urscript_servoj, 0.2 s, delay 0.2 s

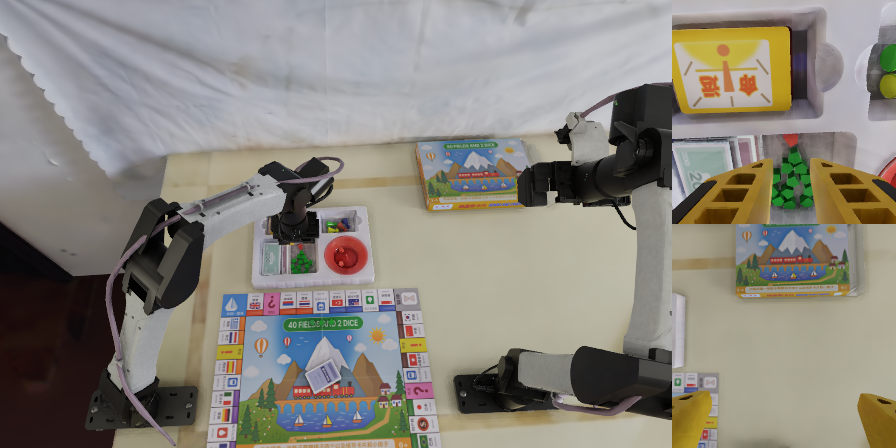R joints -13 76 97 -84 -6 -11, 268 -395 320, 47 0 -88, 0 -100 -1, 94. L joints -42 128 102 -59 -3 -42, 340 55 50, 11 -1 -99, 0 -100 1, 22. Camera -116 -10 874, 51 -2 -86, -4 -100 0
servoj([-0.2290, 1.3189, 1.6891, -1.4674, -0.1008, -0.1938]) # right
rq_move(0) # right
servoj([-0.7415, 2.2322, 1.7831, -1.0373, -0.0532, -0.7355]) # left
rq_move(196) # left

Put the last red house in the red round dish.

servoj([-0.7497, 2.2287, 1.7350, -0.9890, -0.0832, -0.7652]) # left
rq_move(193) # left
